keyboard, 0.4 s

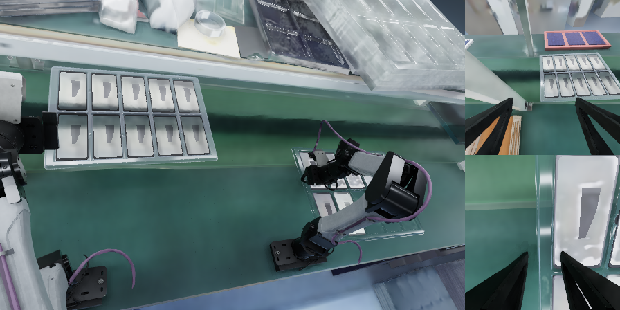R 590 791 498, -3 97 26, 98 -1 18, 46. L -242 510 339, -19 55 81, 98 1 22, 90. Camera 825, 28 79 54, 94 -33 0

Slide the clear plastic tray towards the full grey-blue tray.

R> f9 x1
